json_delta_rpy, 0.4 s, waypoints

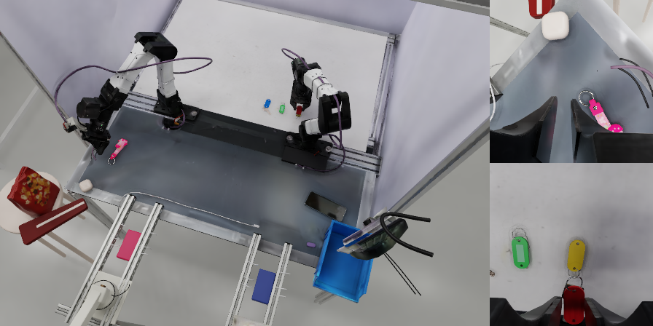R 136 -225 75, 23 1 -97, 11 -99 2, 23. L -333 477 122, -67 31 -68, 63 71 -30, 15. Camera -797 -288 1351, 42 14 -89, 30 -95 -1

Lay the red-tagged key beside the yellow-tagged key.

{"right": {"position": {"x": 21.2, "y": -47.5, "z": -19.6}, "rotation": {"roll": 1.1, "pitch": -0.9, "yaw": -4.2}, "grip": 0.00}, "left": {"rotation": {"roll": 0.1, "pitch": 0.1, "yaw": -0.3}, "grip": 0.19}}
